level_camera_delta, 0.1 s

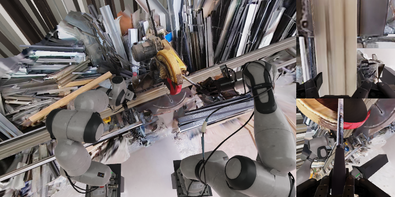R 288 789 485, -82 57 2, 54 79 -29, 26. L -184 1160 582, 0 100 1, 40 1 -92, 73. Camera 1266, 0 87 49, 100 0 0

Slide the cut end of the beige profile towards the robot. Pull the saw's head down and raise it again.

R477417553481501497474 L499499504499500500460
